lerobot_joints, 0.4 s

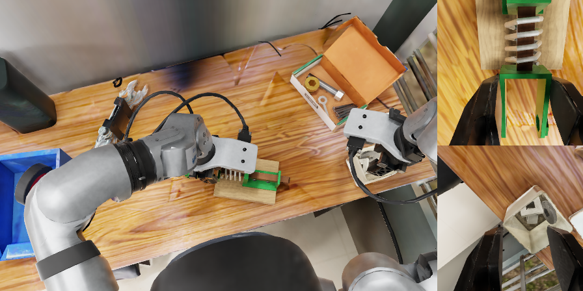R joints -112 -111 114 -26 47 55 51, 178 -291 104, 2 7 -100, 76 -65 -3, 37. L joints -106 30 -101 1 -48 39 -45, 251 -23 50, -10 -21 -97, -91 42 0, 38. Camera 87 15 698, 30 -8 -95, -27 -96 0
{"right_j1.pos": -111.5, "right_j2.pos": -111.2, "right_j3.pos": 113.8, "right_j4.pos": -26.4, "right_j5.pos": 47.4, "right_j6.pos": 54.5, "right_j7.pos": 51.0, "right_grip.pos": 46, "left_j1.pos": -106.0, "left_j2.pos": 29.7, "left_j3.pos": -101.2, "left_j4.pos": 0.6, "left_j5.pos": -47.6, "left_j6.pos": 39.2, "left_j7.pos": -45.1, "left_grip.pos": 48}

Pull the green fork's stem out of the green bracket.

{"right_j1.pos": -112.3, "right_j2.pos": -112.3, "right_j3.pos": 113.9, "right_j4.pos": -30.7, "right_j5.pos": 52.8, "right_j6.pos": 51.4, "right_j7.pos": 45.8, "right_grip.pos": 53, "left_j1.pos": -106.0, "left_j2.pos": 29.7, "left_j3.pos": -101.2, "left_j4.pos": 0.6, "left_j5.pos": -47.6, "left_j6.pos": 39.2, "left_j7.pos": -45.1, "left_grip.pos": 0}
